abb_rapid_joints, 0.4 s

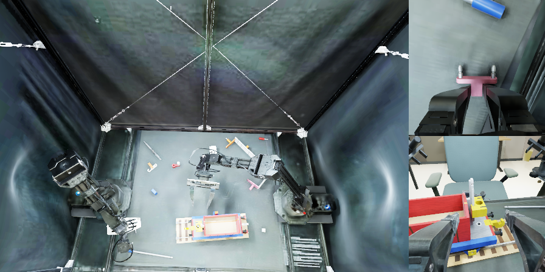R joints -21 39 -7 78 99 -126, -44 11 168, -99 9 -9, 9 100 1, 59. L joints -50 -14 64 0 37 25, -129 355 14, -1 0 -100, -24 97 0, 15. Camera -229 15 1235, 45 -1 -89, 2 -100 2
T_ROB_R: MoveAbsJ [-21.2,39.4,-6.7,77.6,99.4,-125.8], vmax, fine, tool0;
T_ROB_R: g_MoveTo 59.2;
T_ROB_L: MoveAbsJ [-50.3,-13.7,64.5,0.3,37.3,25.0], vmax, fine, tool0;
T_ROB_L: g_MoveTo 14.8;

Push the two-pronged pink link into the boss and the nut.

T_ROB_R: g_MoveTo 59.7;
T_ROB_L: MoveAbsJ [-46.4,-18.4,58.7,0.1,45.8,19.4], vmax, fine, tool0;
T_ROB_L: g_MoveTo 0.0;
